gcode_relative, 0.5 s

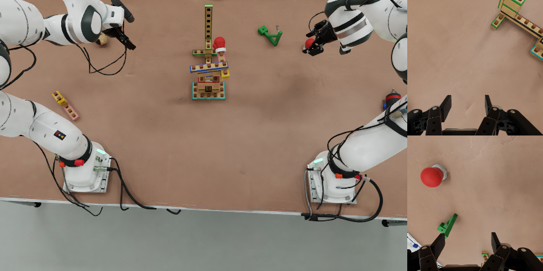R 524 -418 163, 27 43 -86, -96 23 -19, 78. L 463 360 202, 21 -26 -94, -76 -65 1, 59. Camera -307 -3 1138, 36 2 -93, 5 -100 -1

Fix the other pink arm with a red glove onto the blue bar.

T1 G91 G1 X45.0 Y-85.5 Z-50.5 A13.9 B4.1 C-17.7 S77.9
T2 G91 G1 X7.1 Y136.1 Z-21.1 A0.0 B20.6 C25.5 S58.1
